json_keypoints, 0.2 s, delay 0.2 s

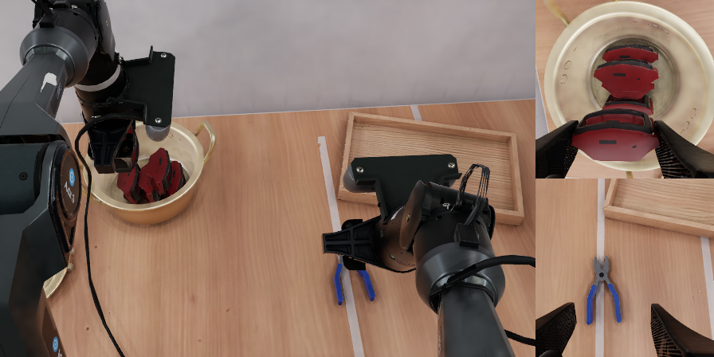R 227 -178 103, 44 2 -90, -1 -100 -3, 66. L 401 143 105, 12 -3 -99, -99 1 -12, 62. Camera -133 -22 713, 61 -3 -79, -5 -100 0
{"right": {"points": [174.0, -179.7, 210.5, 227.3, -134.7, 103.9, 226.4, -220.3, 101.7]}, "left": {"points": [386.5, 146.4, 224.1, 360.6, 143.3, 99.9, 442.2, 142.6, 110.2]}}

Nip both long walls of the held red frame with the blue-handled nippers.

{"right": {"points": [174.1, -179.7, 210.5, 227.5, -134.6, 103.9, 226.5, -220.4, 101.7]}, "left": {"points": [394.3, 146.2, 197.6, 364.6, 144.2, 75.5, 439.1, 143.5, 80.2]}}
